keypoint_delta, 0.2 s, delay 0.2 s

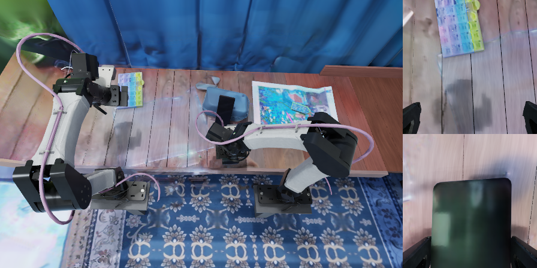R 136 807 356, 6 95 31, 100 -8 4, 65. L -300 624 482, 1 83 56, 100 0 -2, 89. Camera 854, 2 88 47, 100 -2 0

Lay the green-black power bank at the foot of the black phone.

R456497535547485535464498511 L500500500505500499496500500
